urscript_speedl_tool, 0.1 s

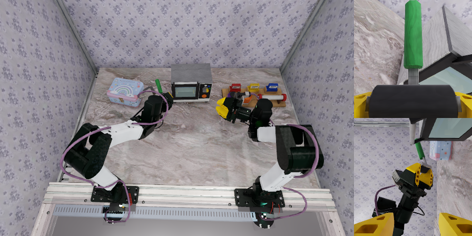R 168 722 509, -90 2 43, 2 100 0, 40. L -90 757 577, 18 38 91, 80 -60 10, 64. Camera 906, -2 85 53, 100 2 0

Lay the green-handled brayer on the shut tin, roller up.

speedl(in_tool([0.000, 0.000, 0.000, 0.00, 0.00, 0.00]), a=5) # right
rq_move(142) # right
speedl(in_tool([0.062, -0.075, 0.054, 0.28, -0.14, 0.31]), a=5) # left
rq_move(113) # left
